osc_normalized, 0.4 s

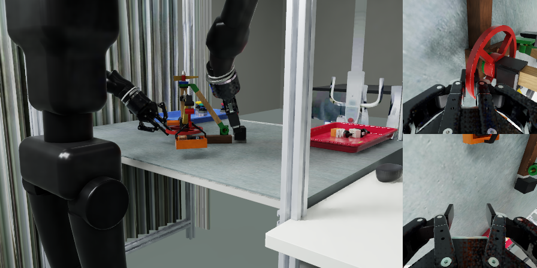R 349 -268 111, 52 14 -84, 59 65 47, 53. L 378 60 46, 49 -52 -70, 48 -51 71, 13. Camera -503 -952 289, 71 68 -19, 69 -72 -1

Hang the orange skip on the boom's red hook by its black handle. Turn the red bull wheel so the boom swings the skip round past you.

[0.156, 0.023, 0.019, 0.360, 0.118, -0.240, 0.05, 0.076, 0.057, 0.001, -0.004, 0.003, -0.397, 1.00]
